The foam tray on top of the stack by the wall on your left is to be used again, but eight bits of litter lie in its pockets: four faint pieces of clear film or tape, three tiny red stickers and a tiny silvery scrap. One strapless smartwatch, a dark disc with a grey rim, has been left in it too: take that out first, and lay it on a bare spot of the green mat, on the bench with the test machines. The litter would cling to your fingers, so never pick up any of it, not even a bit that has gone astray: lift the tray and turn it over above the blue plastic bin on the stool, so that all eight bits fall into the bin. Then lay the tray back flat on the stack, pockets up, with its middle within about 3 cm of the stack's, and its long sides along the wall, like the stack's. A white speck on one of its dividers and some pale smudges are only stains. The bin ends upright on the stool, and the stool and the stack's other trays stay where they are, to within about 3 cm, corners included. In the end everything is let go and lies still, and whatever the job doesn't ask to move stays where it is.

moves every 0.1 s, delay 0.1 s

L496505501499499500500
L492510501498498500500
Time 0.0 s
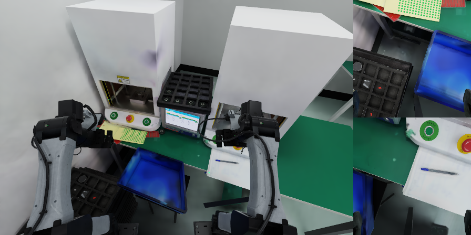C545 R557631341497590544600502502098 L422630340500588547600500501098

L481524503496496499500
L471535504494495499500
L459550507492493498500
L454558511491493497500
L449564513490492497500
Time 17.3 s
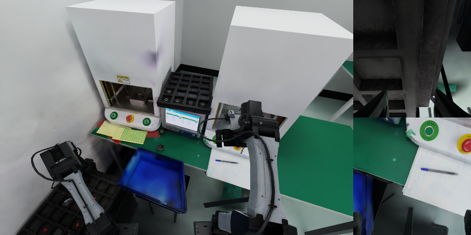C545 R557631341497590544600502502098 L374731348532594488532501595044

hold
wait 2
L501507500
L502514500
L502522500
L503528499
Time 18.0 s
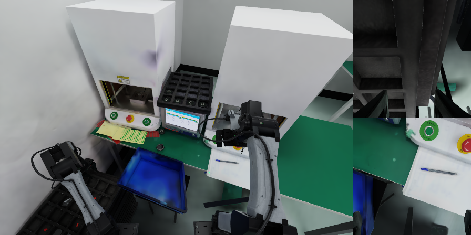C545 R557631341497590544600502502098 L374732348533594488532501595044

L503529498
L503527499
L502518500
L502512500
L502507500500501500460
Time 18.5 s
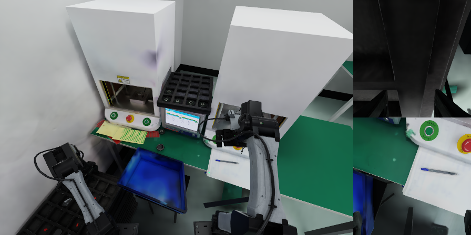C545 R557631341497590544600502502098 L375740348533594488532501595044

L502506500500501500460
L502505499500501500477
L503505500500501500482
L502505500500501500482
L502505500500501500482
L501501499
L501496499
L501487499499500500490
L501478499498500501490
L501474498
L501470498497500501490
L501470498497500501490
L501470498497500501490
L501471498
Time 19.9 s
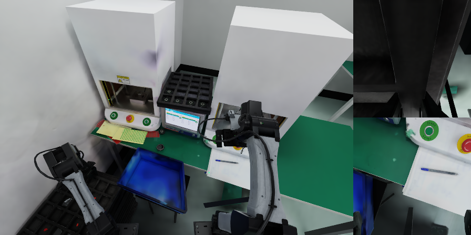C545 R557631341497590544600502502098 L375740348533594488532501595019

L500471499
L500474499
L499481498
L498490497
L498498497
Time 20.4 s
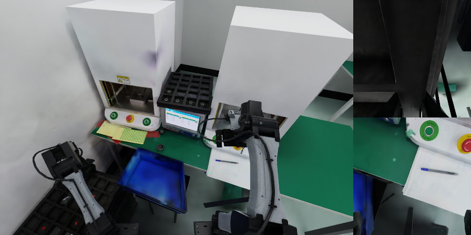C545 R557631341497590544600502502098 L375732348533594488532501595019

L499502497
L498503498
L498503498
L499503499
L499503499
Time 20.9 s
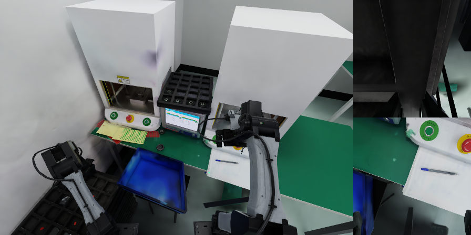C545 R557631341497590544600502502098 L375732348533593486532503595019

L500503500
L500503500
L500502500
L500502500
L500502500
L500502500
L500502500
L500502500
L500502500
L500498500501501503490
L500493500502501506490
L502478499505501514490
L501460502508501521490
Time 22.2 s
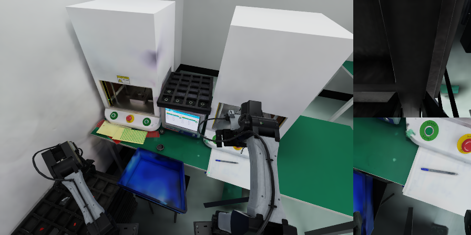C545 R557631341497590544600502502098 L376733346530594485532505594019

L497432511514500531490
L490415520519500537490
L491403526520499536490
L493398528519498532490
L502399527516499523490
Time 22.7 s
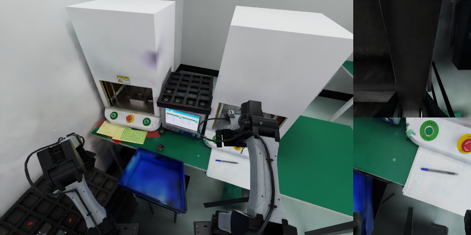C545 R557631341497590544600502502098 L379704350498600501533500594019

L512401523513501515490
L528403519509505507490
L543405514507510501490
L565418503503517497490
L582432494500522495490
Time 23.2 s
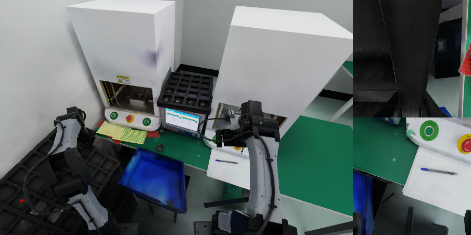C545 R557631341497590544600502502098 L388666361484597518539490591019

L596453483498529496490
L602467477498534498490
L597481471499537501490
L590491467501539503490
L578500464502540505490
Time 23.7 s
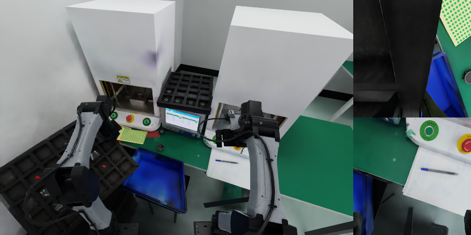C545 R557631341497590544600502502098 L428650355494598519572491569019

L569503464505541507490
L558503465508541508490
L551502467511541508490
L543501469512541507490
L539501469513541506490
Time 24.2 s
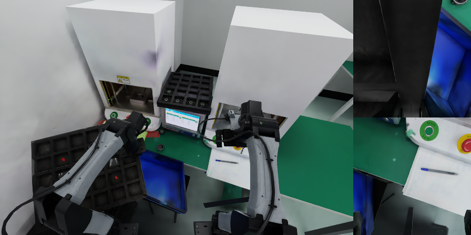C545 R557631341497590544600502502098 L457653335499598520597497523019

L534500470513541506490
L532499470514542505490
L529497472515542504490
L528496472516542503490
L527493475518542502490
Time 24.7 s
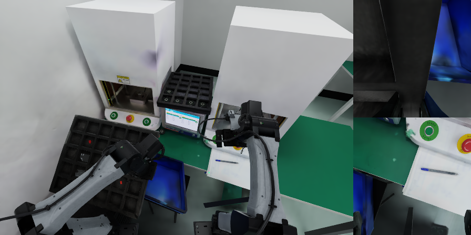C545 R557631341497590544600502502098 L471655316506596526595503470019

L527492476519542501490
L530488479522541499490
L534484481524539497490
L548473488529533491490
L561463494533528485490
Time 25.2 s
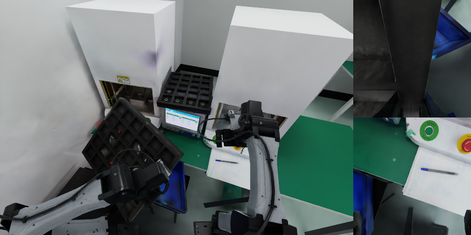C545 R557631341497590544600502502098 L481653299522591535563514423019

L575457506535515475490
L584452514534504467490
L583457524532494461490
L579461528529488457490
L566465532527485454490
